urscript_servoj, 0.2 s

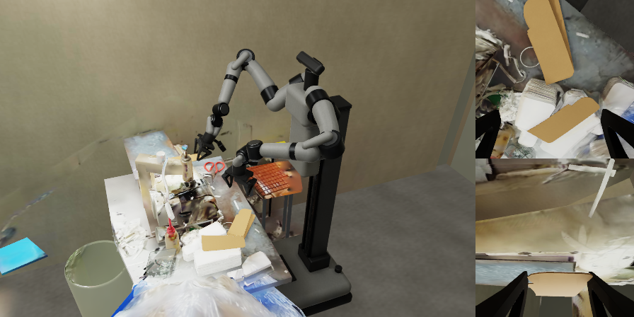R joints 36 137 45 -139 -37 -5 -37, 454 -199 191, 55 -3 -84, 0 100 -3, 53. L joints -55 67 -63 -124 -25 -9 -75, 364 161 231, 0 0 -100, -57 82 0, 89. Camera 812 1451 1320, -27 -78 -56, -95 32 0
servoj([0.6332, 2.3839, 0.7828, -2.4271, -0.6428, -0.0914, -0.6491]) # right
rq_move(104) # right
servoj([-0.9518, 1.1766, -1.0940, -2.1630, -0.4316, -0.1558, -1.3177]) # left
rq_move(2) # left

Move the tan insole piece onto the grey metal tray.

servoj([0.6325, 2.3728, 0.7620, -2.3743, -0.6312, -0.1100, -0.6284]) # right
rq_move(121) # right
rq_move(0) # left
